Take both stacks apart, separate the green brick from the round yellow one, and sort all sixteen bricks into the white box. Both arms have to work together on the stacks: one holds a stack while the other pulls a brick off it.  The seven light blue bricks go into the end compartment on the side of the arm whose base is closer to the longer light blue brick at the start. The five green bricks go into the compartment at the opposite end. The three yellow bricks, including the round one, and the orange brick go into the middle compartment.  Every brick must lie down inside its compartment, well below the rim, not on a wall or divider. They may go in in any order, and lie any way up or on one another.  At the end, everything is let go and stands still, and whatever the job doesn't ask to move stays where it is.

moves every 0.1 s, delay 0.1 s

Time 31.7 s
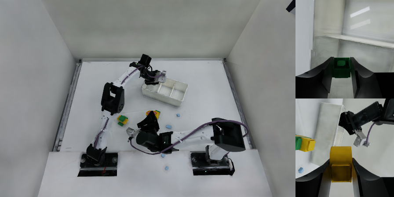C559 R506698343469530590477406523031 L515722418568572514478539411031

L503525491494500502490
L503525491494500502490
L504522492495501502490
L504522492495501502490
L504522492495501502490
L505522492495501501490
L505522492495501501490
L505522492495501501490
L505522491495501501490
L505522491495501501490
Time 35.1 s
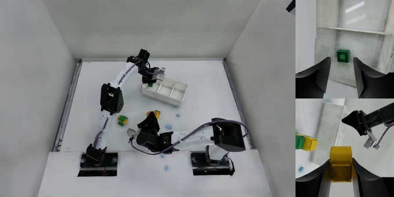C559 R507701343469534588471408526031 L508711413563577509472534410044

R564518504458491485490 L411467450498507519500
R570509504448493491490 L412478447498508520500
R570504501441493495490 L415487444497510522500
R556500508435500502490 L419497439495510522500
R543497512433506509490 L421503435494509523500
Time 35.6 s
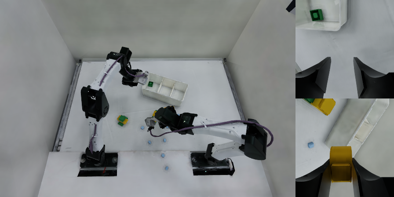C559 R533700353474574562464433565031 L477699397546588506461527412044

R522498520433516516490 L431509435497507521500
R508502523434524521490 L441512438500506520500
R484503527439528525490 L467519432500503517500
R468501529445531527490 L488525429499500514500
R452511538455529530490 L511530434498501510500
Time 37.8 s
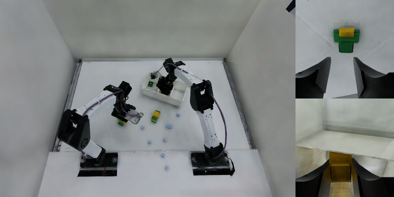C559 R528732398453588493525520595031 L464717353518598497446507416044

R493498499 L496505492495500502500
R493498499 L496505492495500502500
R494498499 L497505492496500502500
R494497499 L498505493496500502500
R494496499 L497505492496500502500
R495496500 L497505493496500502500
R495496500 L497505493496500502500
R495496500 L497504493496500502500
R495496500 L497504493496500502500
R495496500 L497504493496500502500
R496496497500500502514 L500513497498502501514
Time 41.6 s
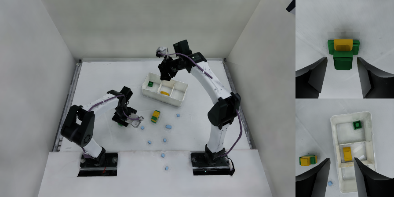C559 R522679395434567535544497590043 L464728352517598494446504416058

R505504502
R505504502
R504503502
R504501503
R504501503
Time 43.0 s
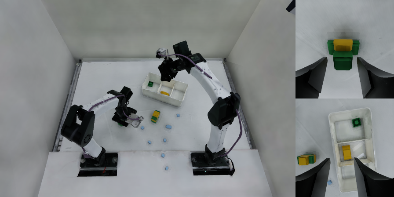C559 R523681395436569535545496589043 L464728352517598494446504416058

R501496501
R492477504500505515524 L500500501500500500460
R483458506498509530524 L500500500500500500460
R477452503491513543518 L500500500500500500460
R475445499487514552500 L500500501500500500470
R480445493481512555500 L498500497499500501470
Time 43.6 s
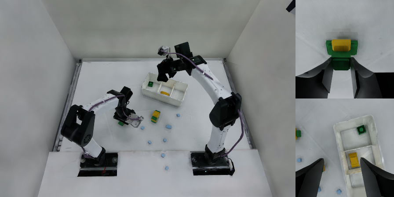C559 R519679395427558538553512584067 L464728352517598494446504416031

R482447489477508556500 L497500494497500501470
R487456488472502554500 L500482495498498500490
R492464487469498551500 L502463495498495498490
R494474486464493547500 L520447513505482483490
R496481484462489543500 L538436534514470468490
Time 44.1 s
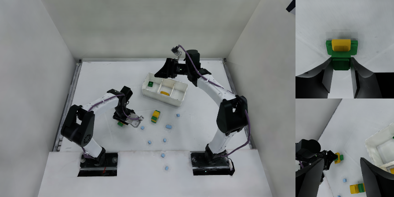C559 R516675393410523537542569559067 L464725351516598493448502415031

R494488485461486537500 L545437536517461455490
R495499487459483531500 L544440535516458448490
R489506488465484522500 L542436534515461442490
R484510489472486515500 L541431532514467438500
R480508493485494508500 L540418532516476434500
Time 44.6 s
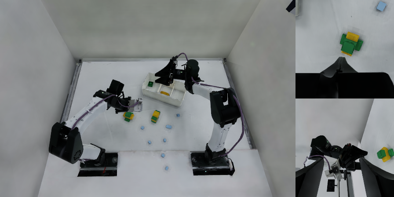C559 R513678390402501522505599516067 L472707359553581525497531405000

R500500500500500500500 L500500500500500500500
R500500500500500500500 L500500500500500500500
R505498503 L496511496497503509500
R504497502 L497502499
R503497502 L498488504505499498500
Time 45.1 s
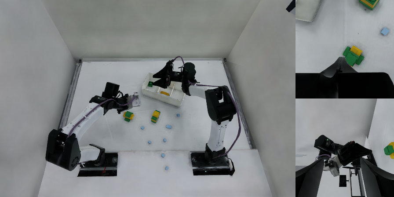C559 R510680389402500518501600507067 L475706361563570532515530406000

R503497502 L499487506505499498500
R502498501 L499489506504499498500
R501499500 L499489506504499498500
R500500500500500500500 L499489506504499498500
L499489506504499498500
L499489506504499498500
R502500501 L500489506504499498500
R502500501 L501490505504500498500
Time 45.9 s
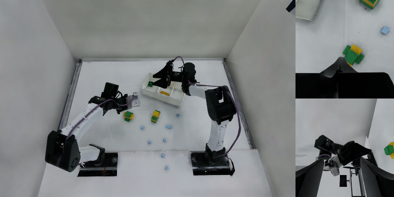C559 R510681389402500518501600507067 L474705361563570533516531406000

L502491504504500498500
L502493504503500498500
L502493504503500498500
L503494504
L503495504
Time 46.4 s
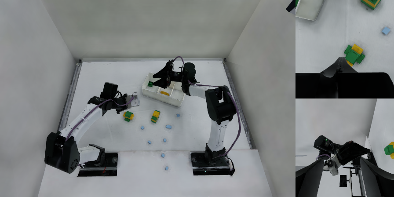C559 R510681389402500518501600507067 L474704361563569535516532407000

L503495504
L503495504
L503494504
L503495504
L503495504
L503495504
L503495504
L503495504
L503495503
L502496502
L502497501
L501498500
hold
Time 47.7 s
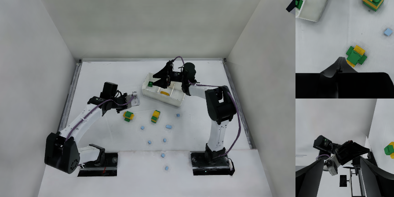C559 R510681389402500518501600507067 L474703362564568536517534407000

hold
hold
hold
hold
hold
hold
L500500500
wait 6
R512492491503497500500 L491505484495513509540
R523484483505495501500 L482509468490525517540
R535484478505495501500 L484513462482540522540
R540480474506496501500 L490521458475550524521
R533480477506497501500 L495528472474546522517
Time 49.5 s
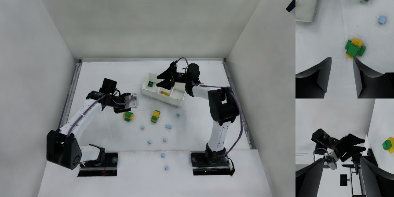C559 R517680387401500517501600507067 L472702360561576521495531405045

R524483481504498500500 L495530483476540519509
R511488488502498500500 L497533491485525512500
R504493492 L498537497492514507500
R495502498498499500500 L495530490494506506500
R489510502495501499500 L495521487494503506500
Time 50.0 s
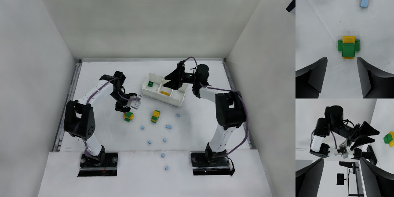C559 R525676383401498517500599511067 L474712361551585487460510409058

R489510502495501499500 L495514490495500506500
R492510503495501499500 L496512491494498506500
R493510502495501499500 L495512490494498506500
R494510503495501499500 L495512488493499506500
R495509502495501499500 L495512487493500506500
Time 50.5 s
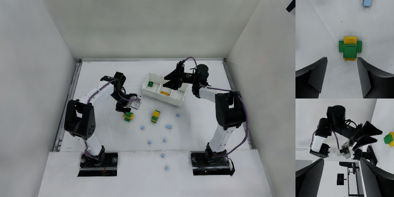C559 R524676383402498517500599511067 L474714362552585489462511408058

R495509502496500499500 L494512486493500506500
R495509502496500499500 L494512486493501506500
R495509502496500499500 L494512486493501506500
R495509502496500499500 L494512486493501506500
R495509502496500499500 L494512486493501506500
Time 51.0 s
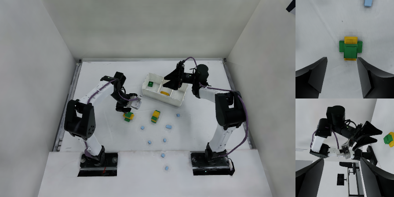C559 R524677383402498518500599511067 L474714362552585489462511408058

R495508502496500499500 L494512486493501506500
R496505502 L494512486493501506500
R498501501 L494511486493501505500
L495508489495500504500
R499498501 L496503492497500503500
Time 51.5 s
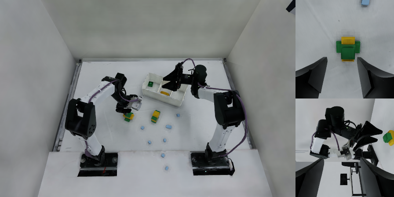C559 R523679383401500517501600506067 L473716361549586487461508408058

R499498501 L498501494
R500498501 L498500495
R500498501 L499500495
R499498501 L498499496
R500498501 L498499496
R500498501 L499499496
R500498501 L499499496
R499498501 L499499496
R500498501 L498499496
R500498501 L499499496
R499498501 L499499496
R499498501 L500507498500500500500
R500498501 L501516501501499499500
R500498501 L500523500500499500500
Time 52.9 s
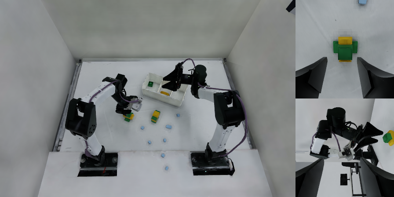C559 R523679383402500517501600506067 L473718360548587485461505408058

R500498501 L501525502
R499498500 L501521502500500500500
R499498500 L500517500
R500498501 L501510503
R500498500 L502505505
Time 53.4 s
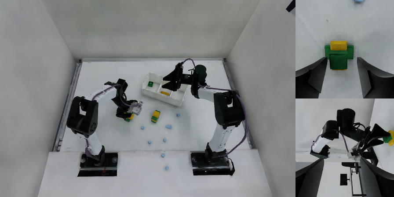C559 R523679383402500517501600506067 L472726357547587482462502408058

R500498500 L502501506
R499498500 L502500505
R499498500 L502499504
R500498500 L502499504
R500498500 L502499504
R499498500 L501499504
R499498500 L501499504
R500498500 L501499504
R500498500 L501499504
R499498500 L501499504
R499498500 L501499504
R500498500 L501499503
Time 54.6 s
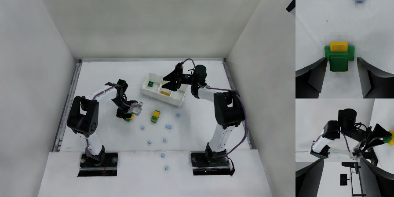C559 R523679383402500518501600506067 L472727358547587483462502408058

R500498500 L501499503
R500498500 L501499503
R500498500 L501499502
R499498500 L501499502
R500498500 L501499502
R500498500 L501499502
R499498500 L501499502
R499498500 L500499502
R500498500 L500499502
R500498500 L500498501
R508496493521499499500 L502492505504500498460
R517495486542498497500 L504486509507500497460
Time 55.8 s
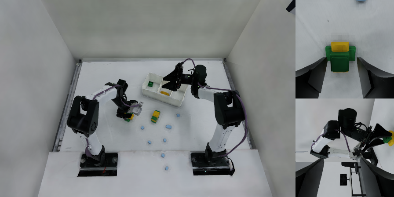C559 R523679383402500518502600507067 L472727358547587483462503408053

R521501482558499496500 L504486509506500498460
R523503480568500494500 L503486507506500498470
R519503483574503493500 L502487503504500498470
R514504486575506493500 L501488499502500499470
R501502488574508493500 L501475495499497499490
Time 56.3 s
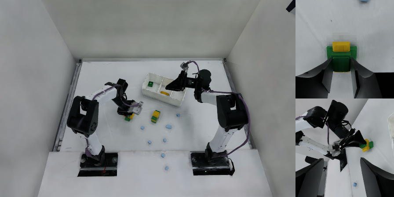C559 R528685379402496518508580559067 L473727359548587485462505408031

R490501491572509493500 L501461492495493499490
R480496497570510493500 L507451498492476492490
R473491500567510493500 L512448501490460484490
R469494505556509494500 L514448501485448477490
R469498508545508495500 L514447504483442472490
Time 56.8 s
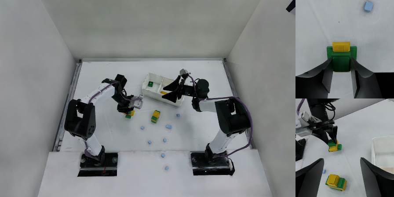C559 R522691374402491519517518597067 L474716361554584492481503402031

R470497509525505497500 L516449511480444467490
R471497508509502499500 L519450515479448464490
R481495508501501500500 L522451519477454460490
R490493507499500501500 L522450522477458458490
R499498500497500501500 L522448522476464455490
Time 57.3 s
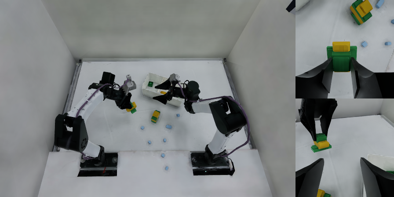C559 R511692374402490517517494598067 L475703365574564520543477413031

R502504495494500502500 L520445522475469452490
R502503495495500502500 L517449524472474451490
R502503496495500501500 L515453525469479450490
R501500498497500501500 L514455522468485451490
R501499498 L514458519467490452490
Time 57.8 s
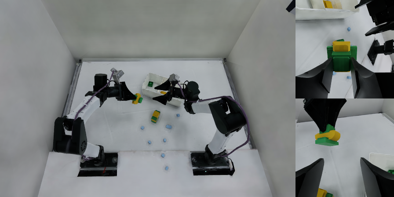C559 R511693374402490517517496598067 L480694372586534537549427452031

R501499498 L518466514467497458490
R501499499 L522471510469502463490
R501499499 L521474512480504473490
R501499498 L518477513490504483490
R501499498 L511480511500501492490
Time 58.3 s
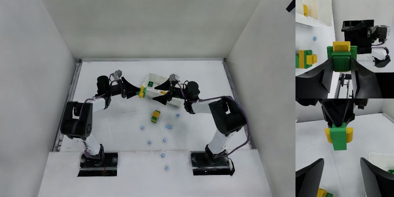C559 R511693374402490517517496598067 L486693379593512535515401495031

R501499498 L504483512507498497490
R501499499 L499494505505497500490
R501499498 L498506499500498501490
R501499499 L499506498
R501499499 L499506497
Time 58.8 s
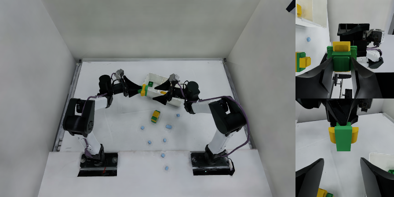C559 R511693374402490517517497598067 L488692381593510535511401499031

R501499499 L499504498
R501499499 L499503499
R501499499 L499502499
R501499499 L499502499
L499502499
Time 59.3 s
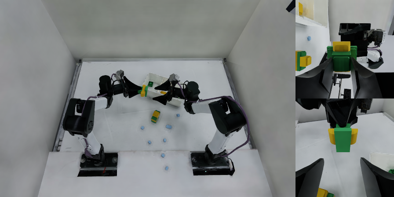C559 R511693373402490517517498598067 L488692380593511534511401500031

L499502499
L499502499
hold
hold
L499498501
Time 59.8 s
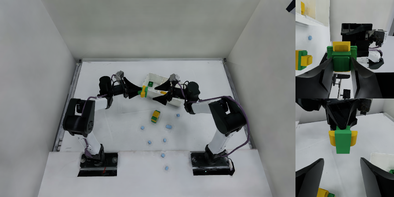C559 R511692373402489517517498598067 L488694380593511535512401501031

L500497501
L500496500
L500496500
R491494508500501503500 L500496500
R482488515501503505500 L500496500
R474492517498502503500 L500496500
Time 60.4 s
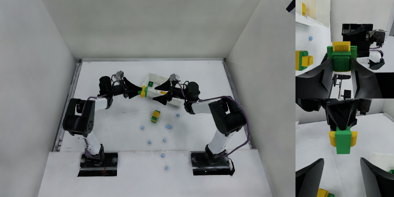C559 R511693374402489518518499598067 L488694380593512535512401501031

R469495515497501501500 L500496500
R473494510500500500500 L500497500
R478497507502500499500 L500497500
R486498505 L500498500
R491497505 L500498500
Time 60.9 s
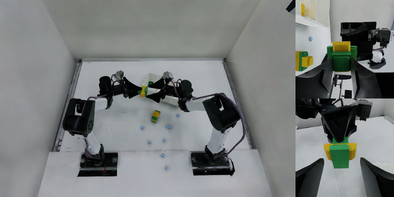C559 R502691376402487517518500598067 L488694380593511536512401500031

R496500501501500499500 L500498500
R499503497499499500500 L500498500
R498503497
R498503497 L500498500
R498502498
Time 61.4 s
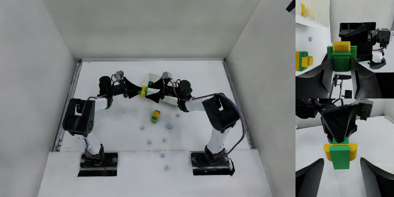C559 R501692376402488518518501598067 L488693380593511536512401500031

R498502498
R498502498
R498502498
R498502498
R498502498
R498502498
R499501498
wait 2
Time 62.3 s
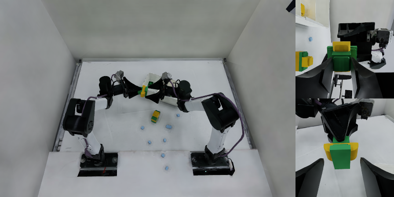C559 R501693376402488517517501598067 L488693380593511536512401499032

hold
R500500499500500500460
R500500499500500500460
R500500499500500500460
R499499499500500500469
R499499499500500500470
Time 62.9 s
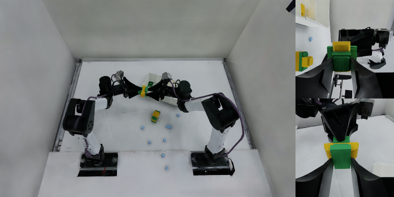C559 R501693376402488517517501598031 L488693380593511536512401499032

R500499500500500500470
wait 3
R500499503500502500490
R501500506500504500490
R504498510501511499490
R507496514502518498490
R508496512502522497490
R508496510501524497490
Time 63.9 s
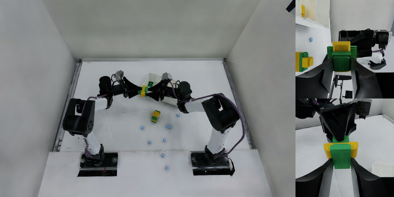C559 R501693376403488523523501597031 L488693381593511536512401499032

R508496504501518498490
R508496499502512498490
R517492494503504500490
R525488490505498502490
R533489491504497502490
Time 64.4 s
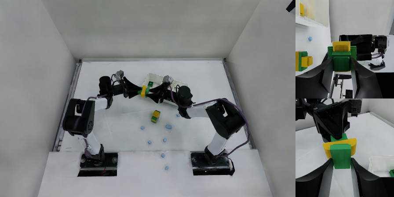C559 R503693374407489536536502593031 L488693380593511535512401498032

R538487495504498503490
R527485497504500503490
R515485498504500502490
R501493499502501501490
R496502501499502500490
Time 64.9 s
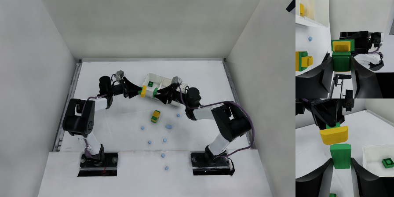C559 R513693373408489538538502593031 L488693380593511535512401498032

R496503502
R497502502
R500502504
R501500504
R501500503
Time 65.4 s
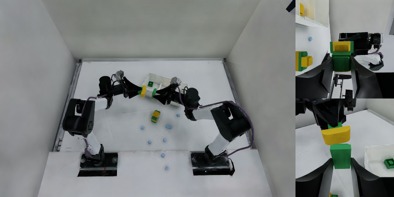C559 R512694373408489537537503593031 L488693380593511535512401499032

R501500503
R501500503
R501500503
R501500503
R501500503
R501500502
R501500502
R501500502
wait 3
R509512519494507489490 L486486505507490496490
R519525536488514478490 L472472510514480493490
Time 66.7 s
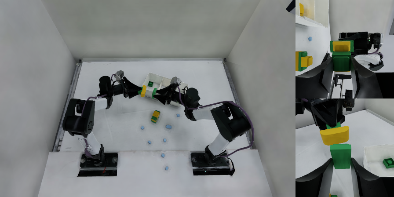C559 R512694373408490539539503592031 L488693380593510535512401498032

R523533543483518462490 L475461508517474488490
R526532542482520450490 L483454506517471484490
R529530538482516439490 L498460503513473480490
R534534536480513430490 L505471501508474476490
R531533537482507426490 L510487497502482481490
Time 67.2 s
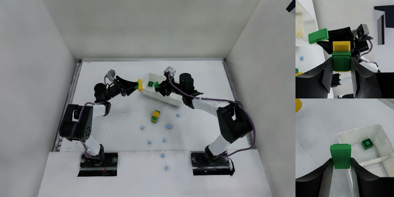C559 R516698389421528555557499582031 L484682381581491558500401484032

R530535539482503423490 L510498496499488487490
R520539543487499428490 L506507497497494494490
R509538546491495435490 L503514497495498499490
R496550540498494457490 L500516498495499501490
R491562527502494478490 L499515499495499502490
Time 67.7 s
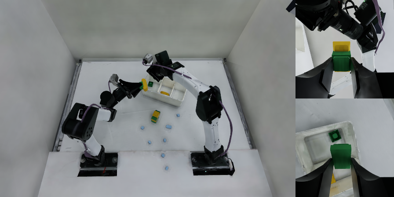C559 R512703414459572556551467580031 L490680379575481564490402482032

R499557509501496490490 L499515499495499502490
R496540509503497498490 L499515499495499502490
R496527507503500502490 L499515499495499502490
R497522504501502503490 L499515499495499502490
R498515502 L499515499495499502490
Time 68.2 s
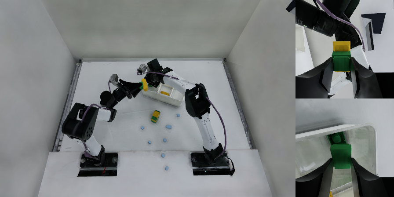C559 R512724415469580552543463582031 L490680379575481564490402483032

R499509501499501502490 L499514499496499501490
R499504501 L499510500497499501490
R499501502 L499506501
R499501502 L499503502
R498501502 L499502502
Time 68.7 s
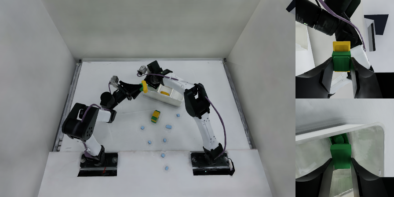C559 R512727415469580551544464582031 L489683378575484565491401486032

R498501502 L499502502
R498501501 L500502501
R498500501 L500502501
R498499501 L500502501
R498500501 L499502502
R498500501 L499502502
R498500501 L499502501
R498500500 L499502501
L499502501
R500501498499500500514 L499502501
R502503496498500499514 L500502501
R503484491496501499513 L500502501
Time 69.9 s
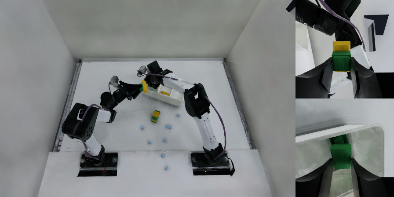C559 R511727415469580552545464582036 L489683378575484565491401487032

R504464486495501500500 L500502501
R497440486492503513500 L499502501
R488418490492506526500 L499502501
R480405490489511546500 L499502501
R476394490487515562500
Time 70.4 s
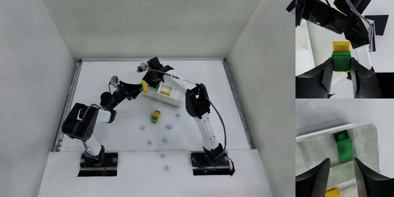C559 R510719413463580547551475582043 L489683378574484565491401487032

R483395483482515567500
R487401476479512567500
R490410467475505564500
R493417460472500561500
R498422452468493558500
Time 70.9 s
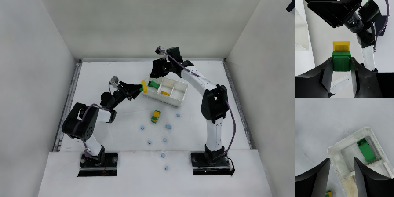C559 R509693408427552544566537566043 L489684378574485565491401487032

R503422446467489555500
R508429439465484549500
R513436434465480543500
R506451429470479533500
R498465426474479525500
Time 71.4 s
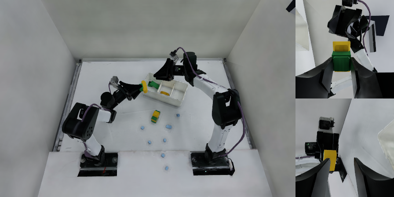C559 R513679393405519525527590534043 L489684378574485565491401487032

R488479447486488514500
R481488470497497506500
R484488485504500502500
R492490491505501500500
R498497498502501499500
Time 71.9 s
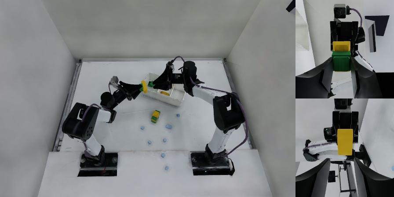C559 R510678379401510513512598517043 L489684378574485565491401487032

R500504501500501499500
R500504501
R500503500
R500503500
R500503500
R500503500
R500503499
R500503500
R500503499
R500503499
R500503499
R500503499
R500503499
R500503499
R500502499
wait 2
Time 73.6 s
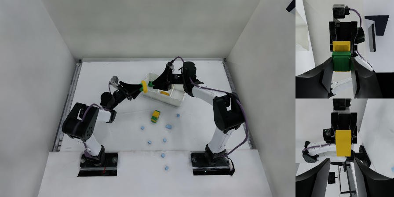C559 R509678379402510515512598517043 L489683378574485565491401487032

hold
R491502503500504499524
R483503507501507499524
R475497506503506500518
R470490504504503502500
R475488502504501503500
